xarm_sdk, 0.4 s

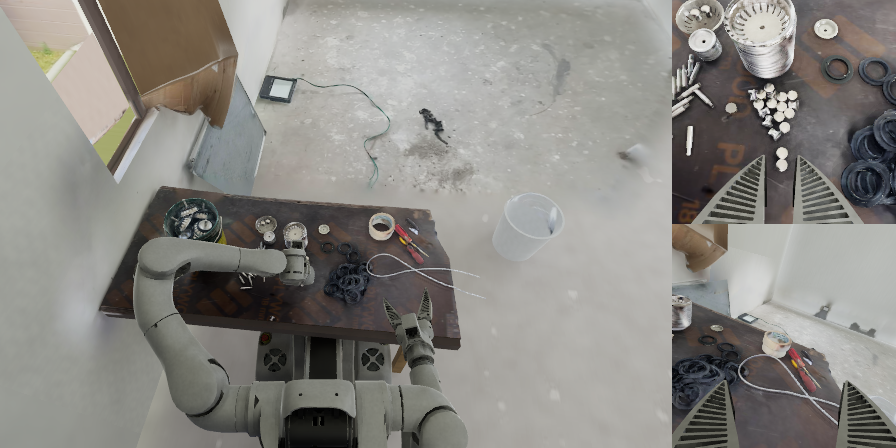R 368 -255 177, 93 2 -36, 13 -94 30, 119. L 489 80 63, 35 0 -94, 0 -100 0, 31. Camera -146 -13 1354, 55 -2 -83, -1 -100 2
right.set_servo_cartesian([368.2, -254.7, 176.8, 139.5, -62.1, 45.0])
right.set_gripper_position(843)
left.set_servo_cartesian([488.6, 79.5, 63.0, -180.0, -20.2, 0.0])
left.set_gripper_position(220)

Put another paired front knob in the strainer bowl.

left.set_servo_cartesian([491.7, 78.9, 51.5, -180.1, -19.9, 0.1])
left.set_gripper_position(228)
